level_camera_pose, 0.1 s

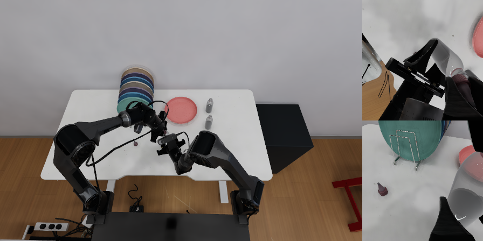R -81 909 447, -39 46 80, 90 0 44, 38. L -88 809 439, 24 96 16, 28 -22 93, 21. Camera 1011, -1 85 53, 100 1 0
R480727362461546580590500544038 L478702360524596516528478593021

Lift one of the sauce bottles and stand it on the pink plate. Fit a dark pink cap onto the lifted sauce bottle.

R480727362461546580590500543000 L478704361524596515529478593000
